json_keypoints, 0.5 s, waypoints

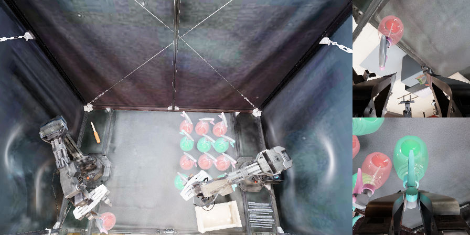R -77 -72 211, 27 27 -92, -70 72 1, 10. L -216 299 253, -24 -30 -92, 74 -68 2, 50. Camera -229 8 1245, 44 -2 -90, 2 -100 3
{"right": {"points": [-109.6, -105.0, 321.9, -66.3, -83.1, 211.1, -87.6, -61.3, 211.3]}, "left": {"points": [-186.9, 335.0, 363.7, -190.0, 275.4, 253.7, -242.0, 323.0, 252.0]}}

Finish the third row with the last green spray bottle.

{"right": {"points": [-105.6, -130.9, 308.3, -62.0, -110.4, 197.9, -74.2, -94.5, 197.9]}, "left": {"points": [-207.4, 385.9, 337.3, -225.8, 328.3, 227.6, -268.0, 386.8, 227.6]}}
